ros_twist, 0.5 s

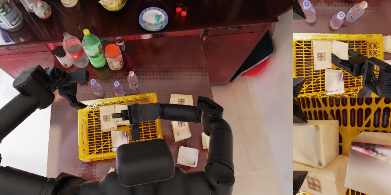R 412 107 78, 31 38 -87, -15 92 35, 89. L 433 238 332, 0 -34 -94, -100 0 0, 103. Camera 17 -20 1313, 37 -2 -93, -9 -100 -2

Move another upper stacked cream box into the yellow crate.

right_twist: {linear: {x: -0.003, y: 0.028, z: 0.022}, angular: {x: 0.00, y: 0.00, z: 0.00}}
right_gripper: {position: 0.088}
left_twist: {linear: {x: 0.000, y: 0.000, z: 0.000}, angular: {x: 0.00, y: 0.00, z: 0.00}}
left_gripper: {position: 0.103}
